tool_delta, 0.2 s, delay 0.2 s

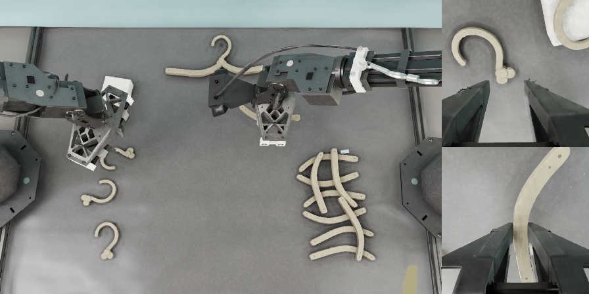R 99 764 285, 2 100 2, 4 -2 100, 10. L -216 756 236, 4 100 1, 43 -2 90, 26. Camera 818, 0 96 28, 100 0 0

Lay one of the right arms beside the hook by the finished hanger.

R520531521501503481490 L505492543503503496501
